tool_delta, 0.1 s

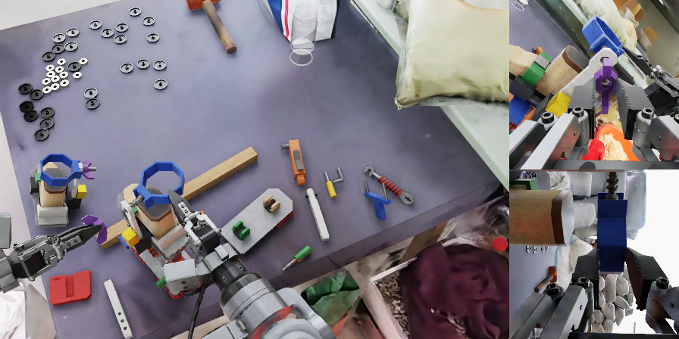R -124 708 406, -59 1 81, -1 -100 0, 24. L -240 705 356, 81 14 57, 48 -71 -52, 19. Camera 1030, 0 84 55, 100 0 0

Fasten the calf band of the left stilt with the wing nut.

R500500500500500500487 L500500500500500500487
